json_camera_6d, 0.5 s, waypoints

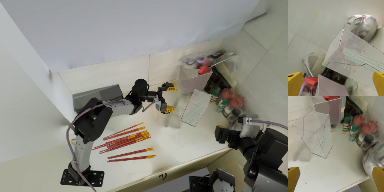R 350 128 636, 5 -39 92, 100 6 -2, 94. L 151 15 801, 99 9 -5, -7 92 39, 91. Camera 875, 0 -56 -83
{"right": {"position": [0.350, 0.128, 0.636], "rotation": [0.048, -0.919, -0.390, 0.998, 0.062, -0.024], "gripper": 0.094}, "left": {"position": [0.151, 0.015, 0.801], "rotation": [-0.085, 0.380, -0.921, -0.068, 0.920, 0.386], "gripper": 0.091}}

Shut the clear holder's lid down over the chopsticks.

{"right": {"position": [0.350, 0.128, 0.636], "rotation": [0.048, -0.920, -0.389, 0.998, 0.062, -0.024], "gripper": 0.094}, "left": {"position": [0.136, 0.005, 0.803], "rotation": [-0.018, 0.404, -0.915, -0.020, 0.914, 0.404], "gripper": 0.091}}
